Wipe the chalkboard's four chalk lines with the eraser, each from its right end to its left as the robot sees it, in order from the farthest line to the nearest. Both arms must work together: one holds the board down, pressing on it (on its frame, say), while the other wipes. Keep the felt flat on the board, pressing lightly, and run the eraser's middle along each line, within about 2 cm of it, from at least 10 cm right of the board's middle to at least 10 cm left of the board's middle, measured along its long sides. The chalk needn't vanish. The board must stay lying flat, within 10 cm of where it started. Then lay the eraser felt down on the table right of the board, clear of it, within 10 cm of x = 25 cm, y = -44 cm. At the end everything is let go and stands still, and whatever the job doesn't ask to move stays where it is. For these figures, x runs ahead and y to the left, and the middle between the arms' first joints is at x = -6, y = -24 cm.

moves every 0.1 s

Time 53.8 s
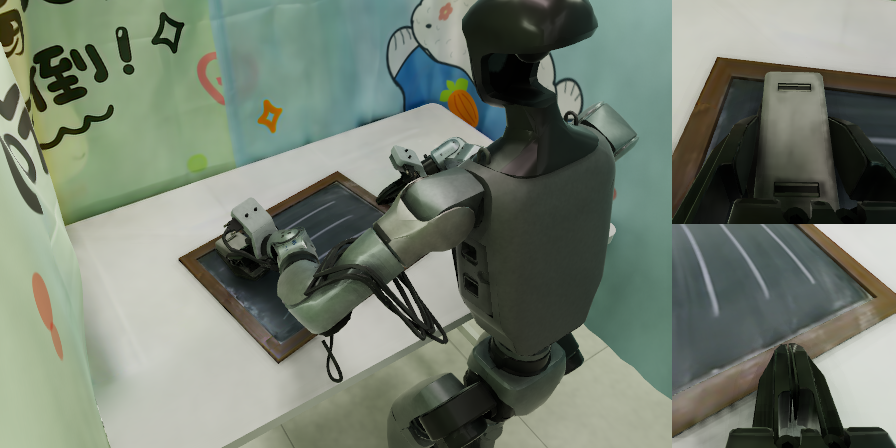C542 R527681463418555482477498597000e593642436 L461679428438556555566500575052e499632360

R508510502497503495500 L489496485497497500490
R508510501497503495500 L489486489498497500490
R508509501498503496500 L494487494
R508509501498503496500 L496492497
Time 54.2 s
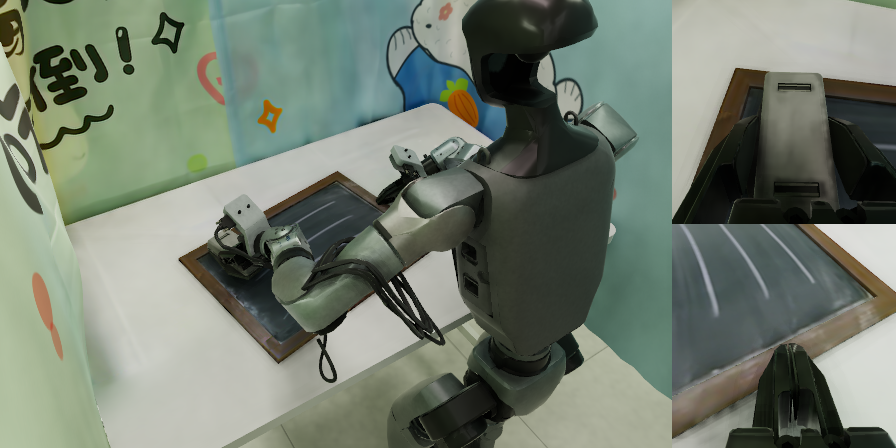C542 R527681463419555482477498597000e592642436 L458675426437556554566501576052e498629359

R508510501498502496500 L497500495
R508510501498502496500 L496501494
R508510501498502496500 L496502494
R507509502497502495500 L496502494
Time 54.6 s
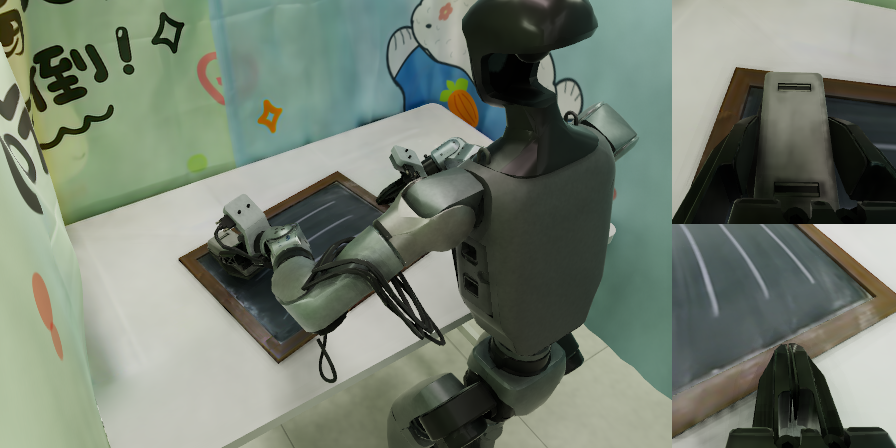C542 R527681463418555482477498597000e593642436 L458675426437557553565501576052e498629358

R507509501497502495500 L497501495
R508510501497502495500 L498501497
R507509501498503496500
R508510501498503496500
